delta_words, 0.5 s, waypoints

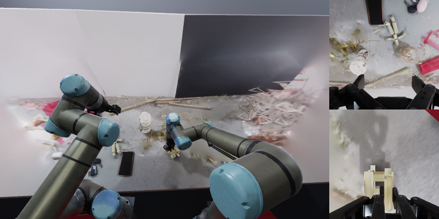R 74 876 482, 3 100 -3, -74 0 -67, 17. L -273 545 504, 1 89 46, -100 -2 5, 88. Camera 962, 2 71 70, 100 -3 0

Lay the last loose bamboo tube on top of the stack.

R down 9 tipaway 0 open 15
